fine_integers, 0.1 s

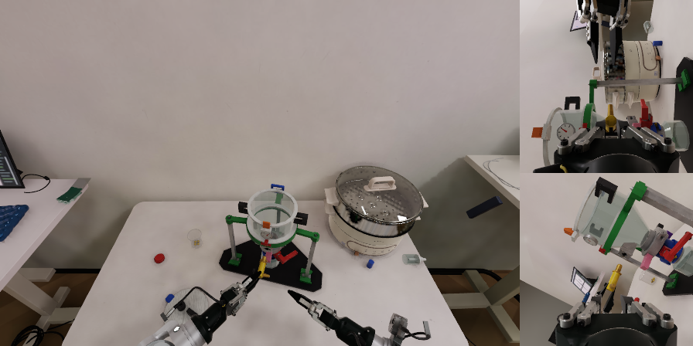R 374 -81 205, 57 82 1, 38 -25 -89, 28. L 423 6 200, 70 -71 3, 5 0 -100, 16. Camera 100 -9 833, 76 2 -65, 2 -100 -1
37424,-8070,20496,-16177,1111,-8349,2813,42330,641,19965,-6748,17353,-17694,1569

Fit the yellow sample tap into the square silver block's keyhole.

37982,-10193,20431,-16682,-392,-9258,2932,43240,180,20384,-7370,17533,-17384,0
